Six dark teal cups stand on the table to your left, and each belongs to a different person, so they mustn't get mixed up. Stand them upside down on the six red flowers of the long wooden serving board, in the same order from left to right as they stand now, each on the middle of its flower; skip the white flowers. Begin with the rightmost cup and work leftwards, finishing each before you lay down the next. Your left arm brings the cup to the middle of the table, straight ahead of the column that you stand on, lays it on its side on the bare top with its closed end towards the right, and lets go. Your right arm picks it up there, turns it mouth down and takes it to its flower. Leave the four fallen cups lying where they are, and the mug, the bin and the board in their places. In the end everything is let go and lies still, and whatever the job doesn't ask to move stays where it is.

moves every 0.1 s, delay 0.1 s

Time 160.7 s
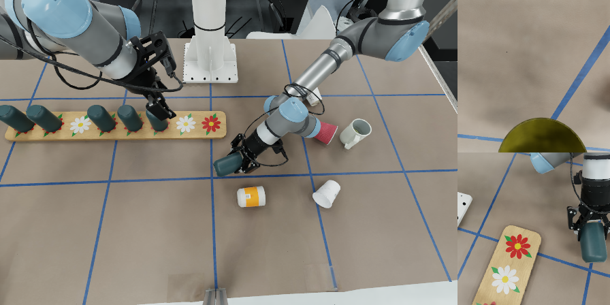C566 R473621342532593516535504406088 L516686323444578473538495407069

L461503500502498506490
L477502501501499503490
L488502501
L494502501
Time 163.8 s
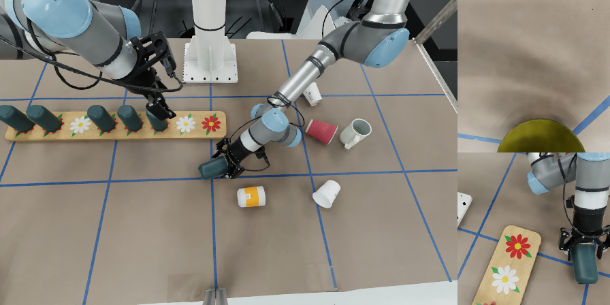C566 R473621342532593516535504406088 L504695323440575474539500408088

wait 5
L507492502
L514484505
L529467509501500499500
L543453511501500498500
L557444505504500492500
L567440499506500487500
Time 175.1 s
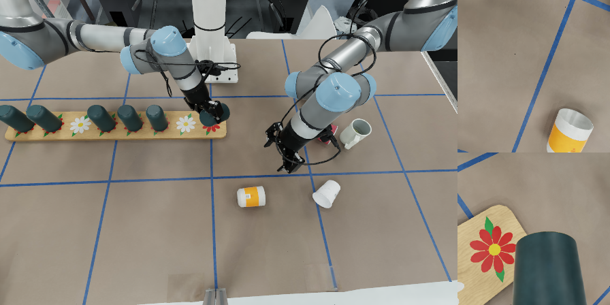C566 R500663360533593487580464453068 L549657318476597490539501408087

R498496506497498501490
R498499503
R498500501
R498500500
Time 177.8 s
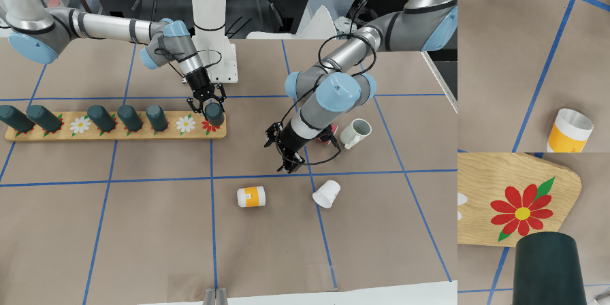C566 R503670367543569442588479542068 L549657318476597490539501408087

R491494514477489510490
R492495510483493507490
R495497506489495505490
R497499504494497503490
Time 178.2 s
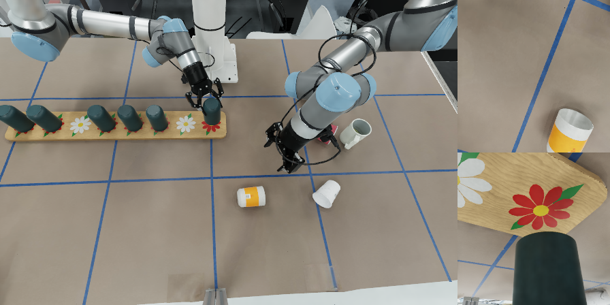C566 R501668370545560433585496553068 L549657318476597490539501408087

R499500502497499501490
hold
hold
hold
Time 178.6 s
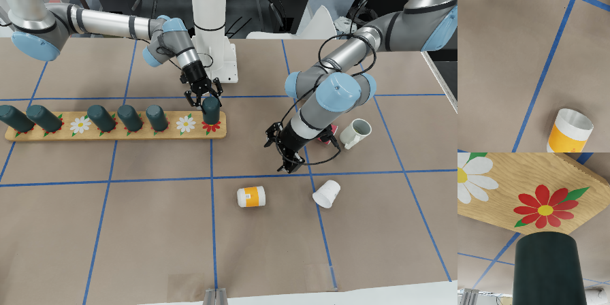C566 R500668371545558432584500555068 L549657318476597490539501408087

hold
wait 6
R500505500
R500510501
R500515501
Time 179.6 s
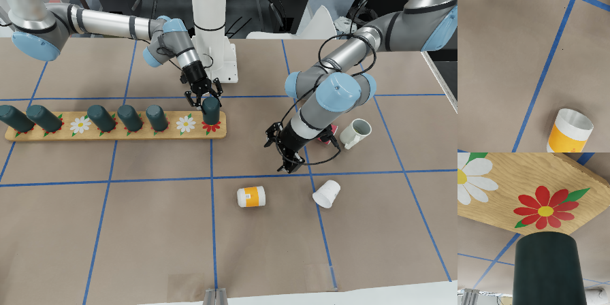C566 R500669371545558432584500554068 L549657318476597490539501408087

R499519502
R499521502
R499522502
R499522503
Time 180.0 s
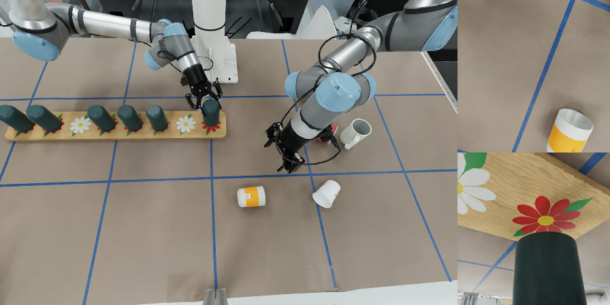C566 R500673371545558432584500555068 L549657318476597490539501408087

R500522503
R500519502
R500517502
R500513501
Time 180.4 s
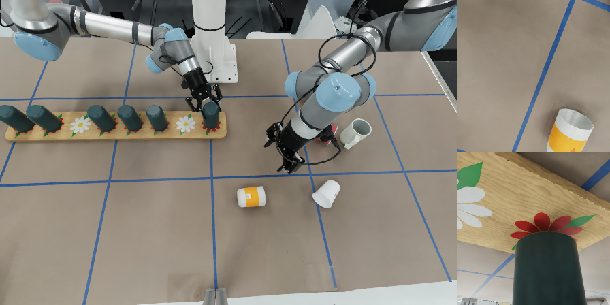C566 R500678372545558432584500555068 L549657318476597490539501408087

R500510501
R500506500500500500521
R500504500500500500521
R500502500500500500521
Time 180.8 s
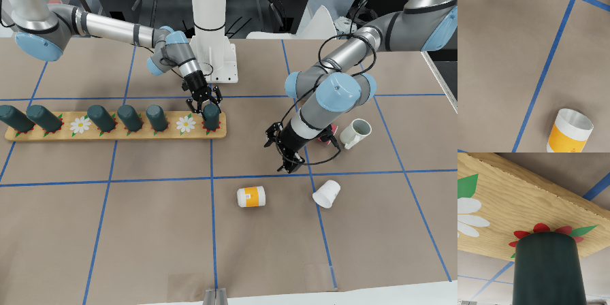C566 R500681372545558432584500555068 L549657318476597490539501408087

R500501500500500500521
R500500500500500500520
R500500500500500501505
hold
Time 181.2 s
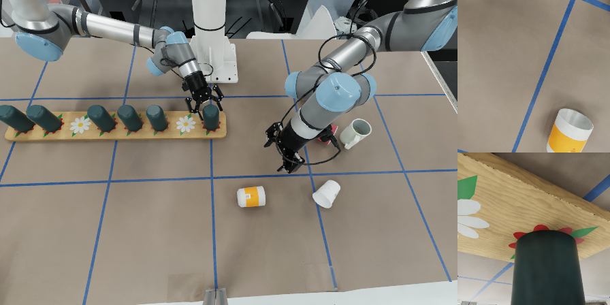C566 R500681372545558432584500555088 L549657318476597490539501408087

hold
hold
hold
hold
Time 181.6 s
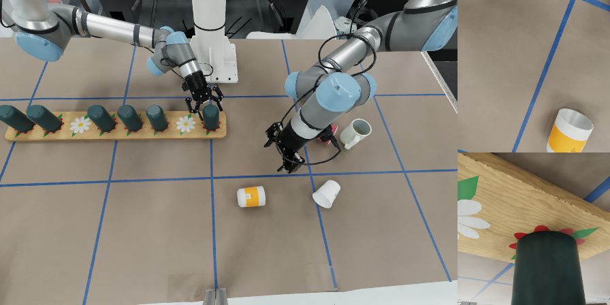C566 R500681372544558432584500554088 L549657318476597490539501408087

hold
hold
R496495507
R492490513
R482478527
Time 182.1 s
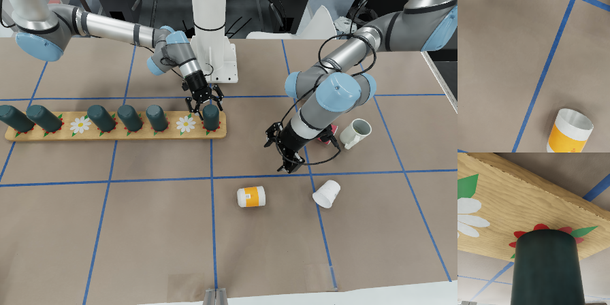C566 R500680372544558432584500555088 L549657318476597490539501408087

R474468538
R471458541
R472451541
R476452534
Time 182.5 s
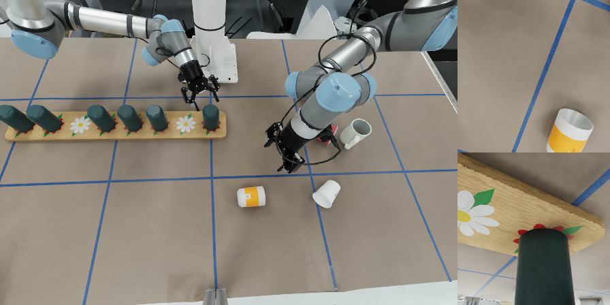C566 R495673380544558432584500555088 L549657318476597490539501408087

R480455528
R485464520
R488472515
R492482509
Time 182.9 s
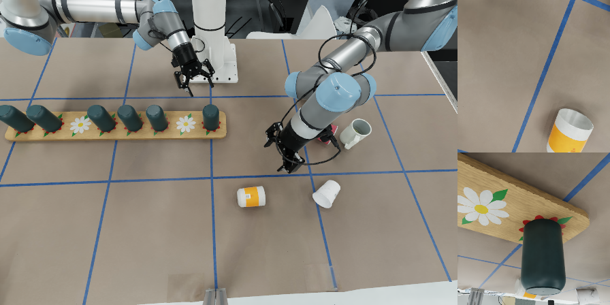C566 R491662387544558432584500555088 L549657318476597490539501408087

R495490505
R497495503
R498498501
hold
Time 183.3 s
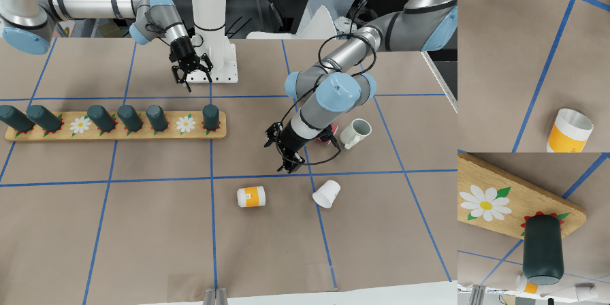C566 R489659389544558432584500555088 L549657318476597490539501408087

hold
hold
R498501500
hold
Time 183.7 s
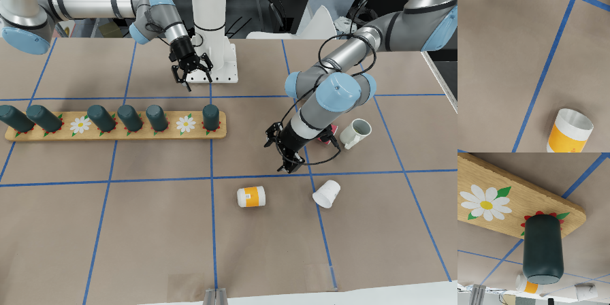C566 R489659389544558432584500555088 L549657318476597490539501408087

hold
hold
hold
hold
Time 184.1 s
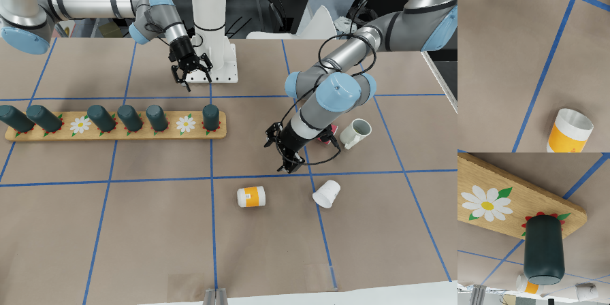C566 R489659389544558432584500555088 L549657318476597490539501408087

hold
hold
hold
hold
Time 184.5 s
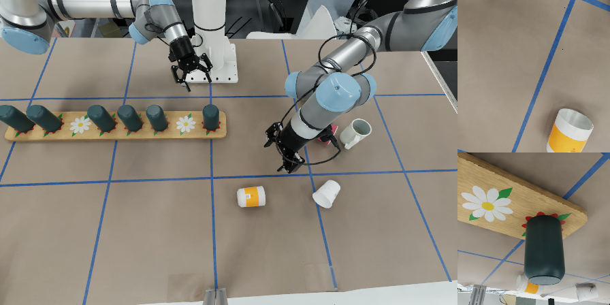C566 R489659389544558432584500555088 L549657318476597490539501408087

done
